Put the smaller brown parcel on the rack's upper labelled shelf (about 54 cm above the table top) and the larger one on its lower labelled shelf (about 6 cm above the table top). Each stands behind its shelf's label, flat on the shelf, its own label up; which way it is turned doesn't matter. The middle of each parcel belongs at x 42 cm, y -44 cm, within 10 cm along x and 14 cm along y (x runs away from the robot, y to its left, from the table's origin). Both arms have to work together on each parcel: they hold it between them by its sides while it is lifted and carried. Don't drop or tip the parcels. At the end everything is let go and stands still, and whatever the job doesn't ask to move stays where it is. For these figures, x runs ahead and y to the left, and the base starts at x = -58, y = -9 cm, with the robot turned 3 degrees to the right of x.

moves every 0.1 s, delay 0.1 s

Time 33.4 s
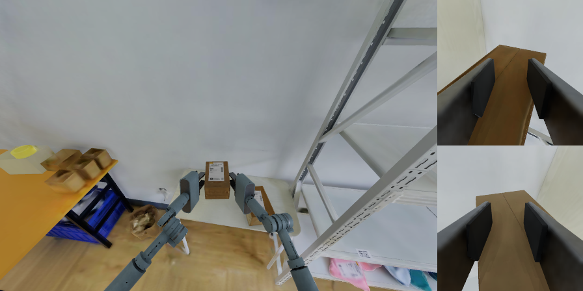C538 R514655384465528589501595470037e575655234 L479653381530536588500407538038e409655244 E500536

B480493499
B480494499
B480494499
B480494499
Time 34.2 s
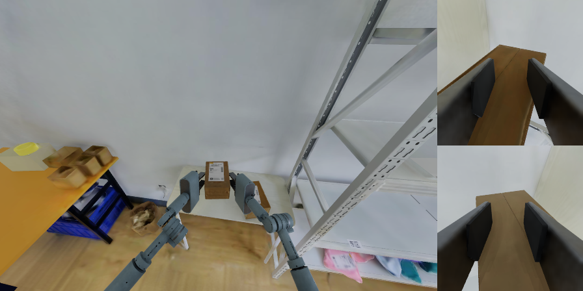C538 R514655384465528589501595470037e575655234 L479653381530536588500407538038e409655244 E500536

B481493499
B481494499
B481494499
B480494499
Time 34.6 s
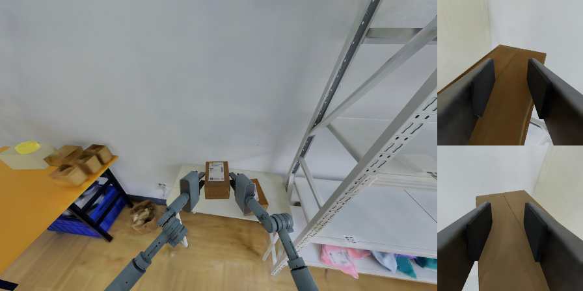C538 R514655384465528589501595470037e575655234 L479653381530536588500407538038e409655244 E500536

B480494499
B480493499
B480493499
B480493499
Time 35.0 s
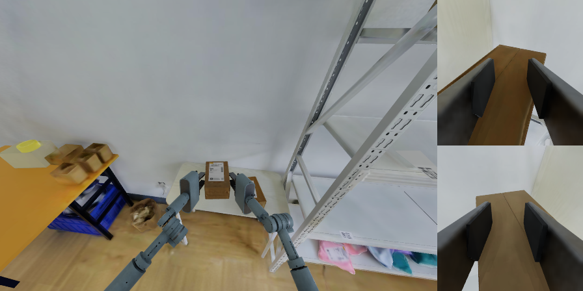C538 R514655384465528589501595470037e575655234 L479653381530536588500407538038e409655244 E500536

B480493499
B480494499
B480494499
B480494499
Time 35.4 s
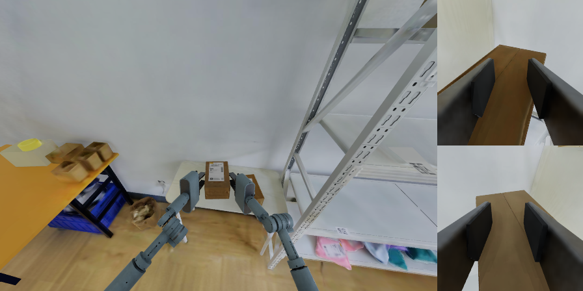C538 R514655384465528589501595470037e575655234 L479653381530536588500407538038e409655244 E500536

B480493499
B480493499
B480493499
B480493499
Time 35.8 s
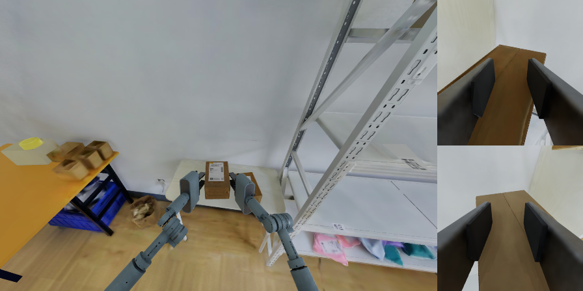C538 R514655384465528589501595470037e575655234 L479653381530536588500407538038e409655244 E500536

B480494499
B481492498
B482491497
B482489497
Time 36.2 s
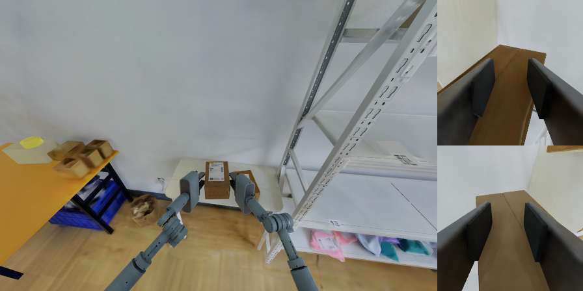C538 R514655384465528589501595470037e575655234 L479653381530536588500407538038e409655244 E500536

B483489497
B483488497
B483488496
B483488496
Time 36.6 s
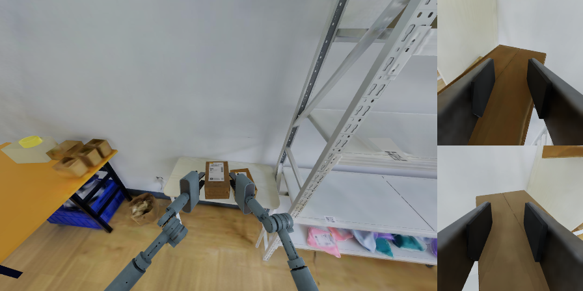C538 R514655384465528589501595470037e575655234 L479653381530536588500407538038e409655244 E500536

B482488496
B482488497
B482488497
B482488497
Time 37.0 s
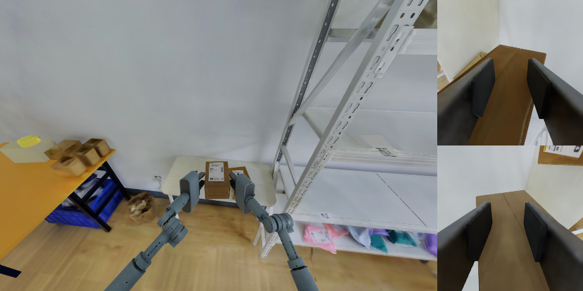C538 R514655384465528589501595470037e575655234 L479653381530536588500407538038e409655244 E500536

B483488496
B483489496
B483489496
B483489497
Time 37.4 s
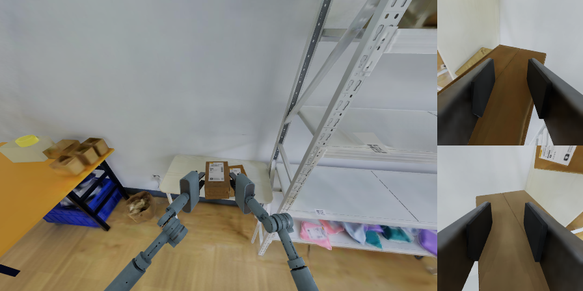C538 R514655384465528589501595470037e575655234 L479653381530536588500407538038e409655244 E500536

B483488497
B482488497
B482488496
B482488496
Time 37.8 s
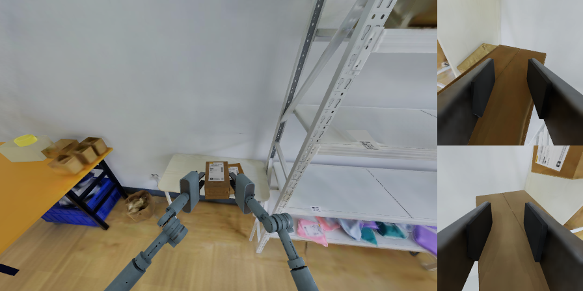C538 R514655384465528589501595470037e575655234 L479653381530536588500407538038e409655244 E500536

B483488496
B483488496
B483488497
B483488497
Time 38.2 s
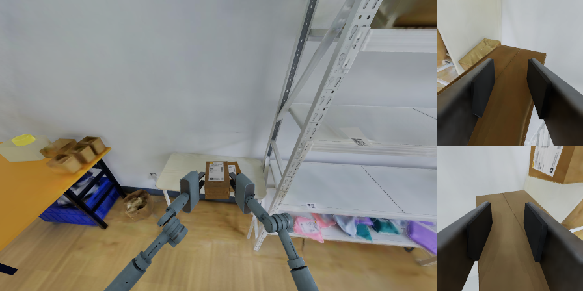C538 R514655384465528589501595470037e575655234 L479653381530536588500407538038e409655244 E500536

B482488497
B482488497
B482488496
B483488496
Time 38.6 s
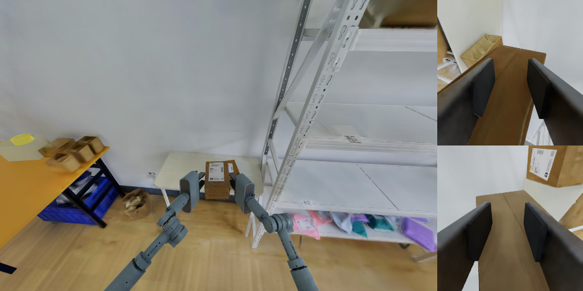C538 R514655384465528589501595470037e575655234 L479653381530536588500407538038e409655244 E500536

B483488496
B483488497
B483488497
B483488497
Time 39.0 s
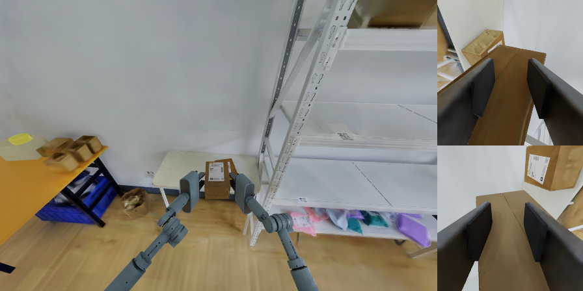C538 R514655384465528589501595470037e575655234 L479653381530536588500407538038e409655244 E500536

B483488496
B482489496
B482489497
B482488497
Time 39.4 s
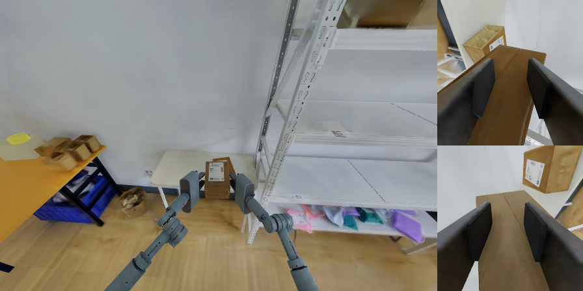C538 R514655384465528589501595470037e575655234 L479653381530536588500407538038e409655244 E500536

B483488497
B483488497
B483488496
B483488496
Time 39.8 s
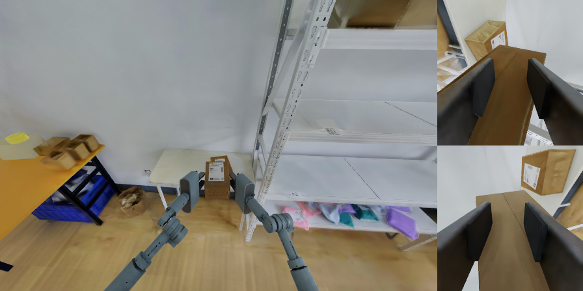C538 R514655384465528589501595470037e575655234 L479653381530536588500407538038e409655244 E500536

B483488496
B482488496
B484487496
B486486496
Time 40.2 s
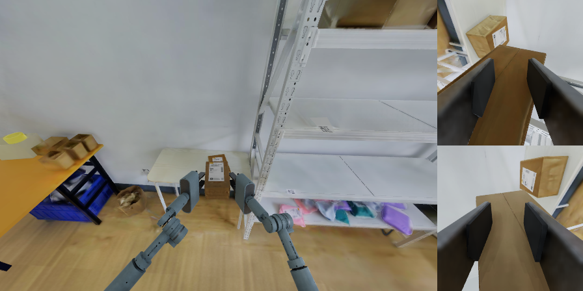C538 R514655384465528589501595470037e575655234 L479653381530536588500407538038e409655244 E500536

B487484495
B488483494
B489483494
B489483494
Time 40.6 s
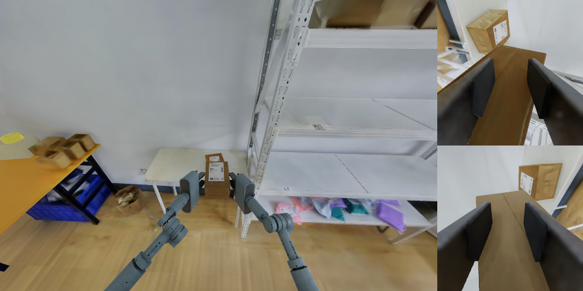C538 R514655384465528589501595470037e575655234 L479653381530536588500407538038e409655244 E500536

B489483495
B489483495
B489483495
B489483494
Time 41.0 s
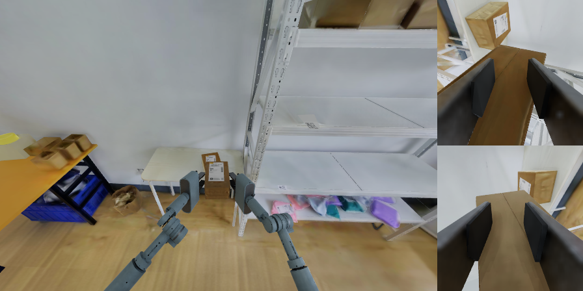C538 R514655384465528589501595470037e575655234 L479653381530536588500407538038e409655244 E500536

B489483494
B489483494
B489483494
B489483494
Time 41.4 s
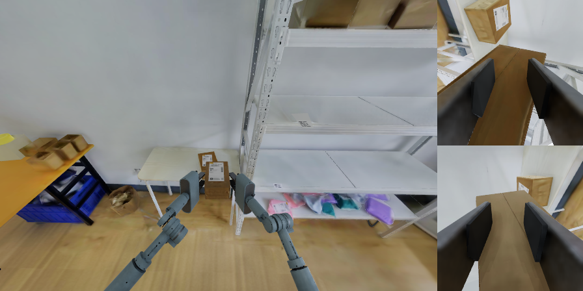C538 R514655384465528589501595470037e575655234 L479653381530536588500407538038e409655244 E500536

B489483494
B489483495
B489483495
B488483494
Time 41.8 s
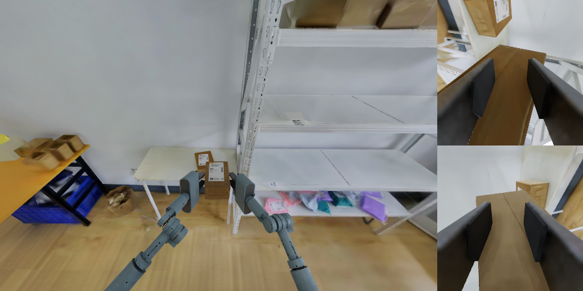C538 R514655384465528589501595470037e575655234 L479653381530536588500407538038e409655244 E500536

B488483494
B488483494
B489483494
B489483495
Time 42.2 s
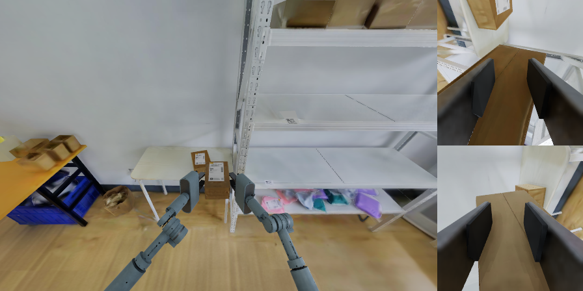C538 R514655384465528589501595470037e575655234 L479653381530536588500407538038e409655244 E500536

B489484495
B489484495
B489483494
B489483494
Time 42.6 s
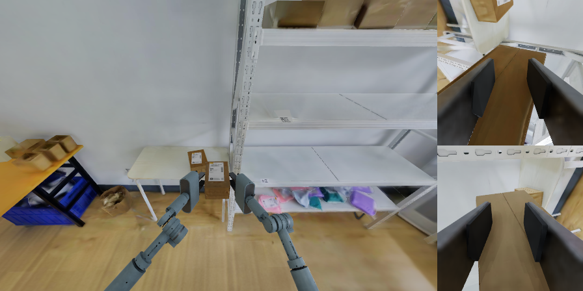C538 R514655384465528589501595470037e575655234 L479653381530536588500407538038e409655244 E500536

B489483494
B489483494
B489483494
B489483495
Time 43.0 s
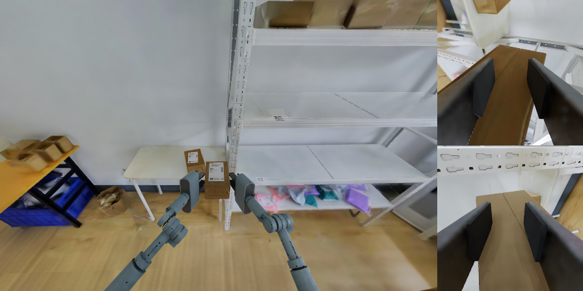C538 R514655384465528589501595470037e575655234 L479653381530536588500407538038e409655244 E500536

B489483495
B489483494
B492482494
B495482494
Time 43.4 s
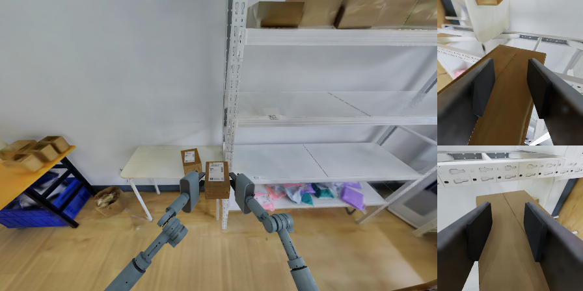C538 R514655384465528589501595470037e575655234 L479653381530536588500407538038e409655244 E500536

B498481493
B499481493
B500481493
B501481494
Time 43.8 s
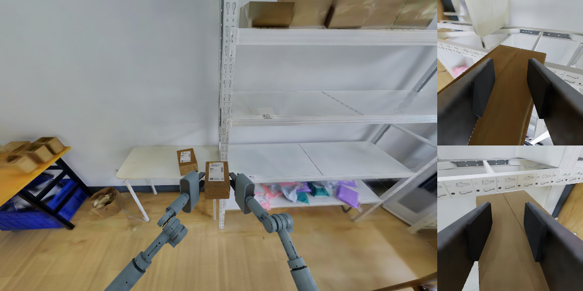C538 R514655384465528589501595470037e575655234 L479653381530536588500407538038e409655244 E500536

B501482494
B502482494
B503482493
B503481493
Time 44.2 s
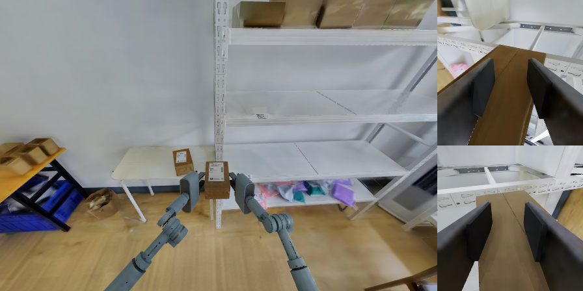C538 R514655384465528589501595470037e575655234 L479653381530536588500407538038e409655244 E500536

B504481493
B504481493
B505481493
B505481493
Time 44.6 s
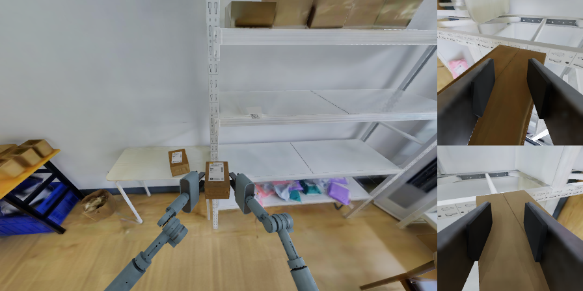C538 R514655384465528589501595470037e575655234 L479653381530536588500407538038e409655244 E500536

B505481494
B505481494
B505482494
B505482493
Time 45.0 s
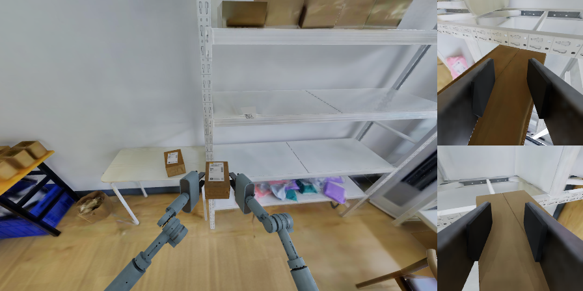C538 R514655384465528589501595470037e575655234 L479653381530536588500407538038e409655244 E500536

B505482493
B505482493
B505481493
B505481493
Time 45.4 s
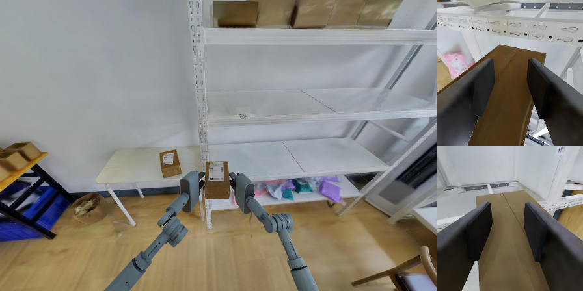C538 R514655384465528589501595470037e575655234 L479653381530536588500407538038e409655244 E500536

B505481494
B505481494
B505481493
B505486495
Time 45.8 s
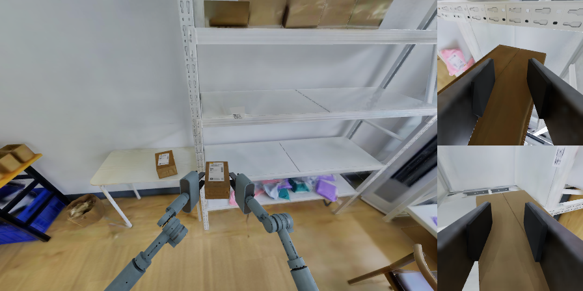C538 R514655384465528589501595470037e575655234 L479653381530536588500407538038e409655244 E500536

B504491497
B503496498
hold
hold
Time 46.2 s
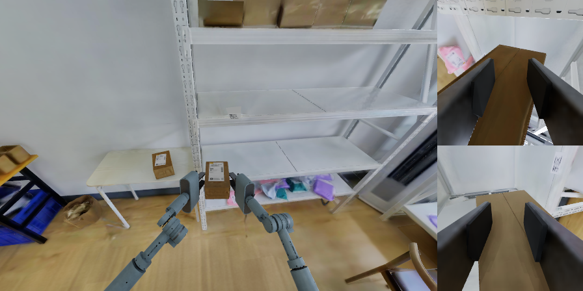C538 R514655384465528589501595470037e575655234 L479653381530536588500407538038e409655244 E500536

hold
R500494500 L501494500
R501488500 L502488500
R500485500 L503485500
R500485500 L503485500e491497515
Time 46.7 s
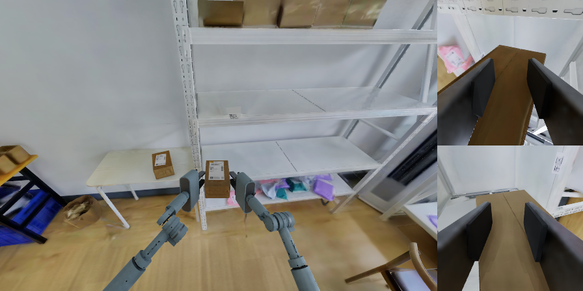C538 R515652384464529589501595470037e575655234 L480650381530536588499408538038e409655246 E500536

R500485500 L503485500e488496517
R500485500 L503485500
R500485500 L502485500
R500488500 L502488500
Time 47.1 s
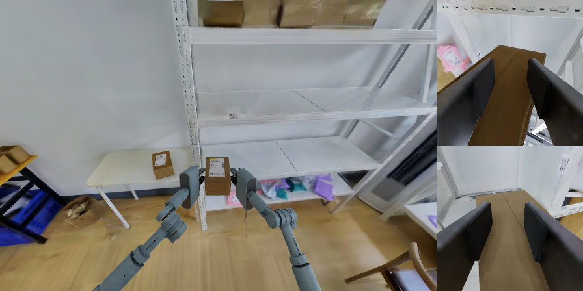C538 R515646384465529589501595470037e574654236 L480644381530536588499408538038e406654251 E500536

R500487500e505500507 L503487500e494496513
R500486499e506500509 L503486500e493495515
R501485500 L502485500
R501485500 L503485499
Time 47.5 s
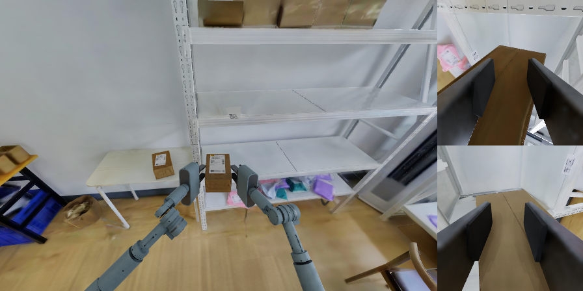C538 R515641384465529589501595470037e574654238 L481639381530536588500408538038e405652255 E500536

R500485500 L503485500
R500484500 L503485500e496495514
R500485500 L502485500e494494515
R500488500e506499509 L502487500
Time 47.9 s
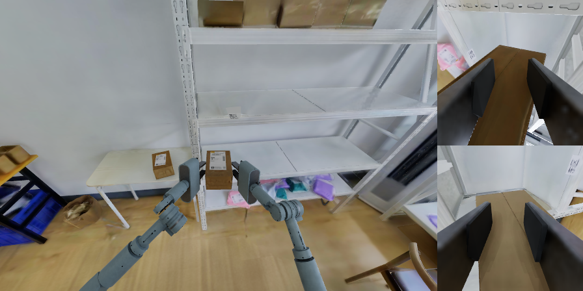C538 R516635384465529589501595470037e574654241 L481633381530536588500408538038e405651259 E500536

R500488500e507500510 L503488500
R501486500 L502487500
R500485500 L502485500e498494513
R500485500 L503485500e497493515
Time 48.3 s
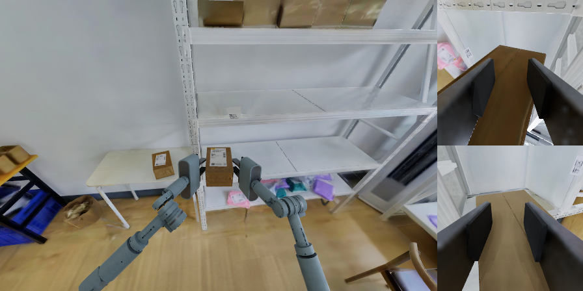C538 R517629384465529589501595470037e575653244 L482628381530536588499408538038e405649263 E500536

R500485500 L503485500
R500485500e504498512 L502485500
R500486500e506498512 L502487500
R501487500 L503487499
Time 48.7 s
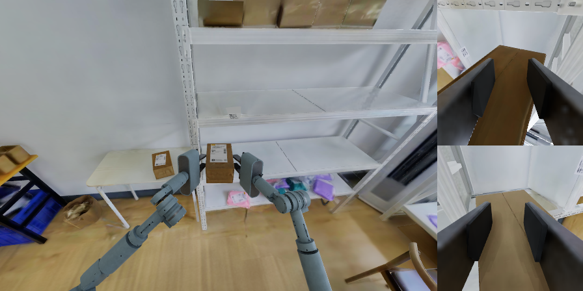C538 R517623384465529589501595470037e574652247 L482622382530536588499408538038e405647268 E500536

R500486499 L503486499
R500485500 L503485500e499493513
R500485500 L503485500e498492514
R500485500e504497513 L502485500
